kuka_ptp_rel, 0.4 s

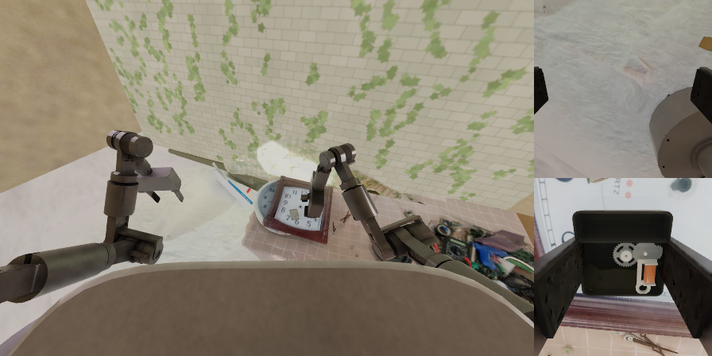R joints 141 -92 -113 -70 19 118 -54, 475 -176 92, -1 1 -100, 98 -19 -1, 45. L joints -119 -87 104 -109 -13 134 -22, 487 430 185, 4 -1 -100, 1 -100 1, 94. Torso joints 57. Base. Camera 57 3 815, 65 2 -76, 0 -100 -2

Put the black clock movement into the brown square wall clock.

R: PTP_REL {A1 -1.77, A2 0.39, A3 -0.82, A4 1.46, A5 -0.39, A6 -3.82, A7 -0.38}
R: GRIP(0.0)
